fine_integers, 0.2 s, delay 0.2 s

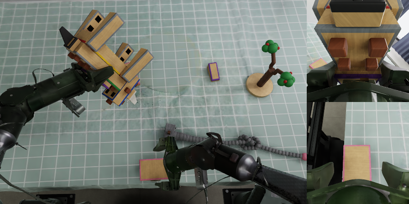R 113 -32 83, -1 50 -86, 100 2 0, 92. L 343 111 268, 56 -79 -25, -59 -59 55, 63. Camera 3 -12 856, 38 -1 -93, -3 -100 0
11284,-3243,8271,-19063,-19423,-5153,9201,34276,11100,26838,19391,-3442,10855,6329

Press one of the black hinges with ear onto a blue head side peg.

11231,-3276,8225,-19059,-19437,-5102,9222,34059,10913,26934,19276,-3477,10760,2233
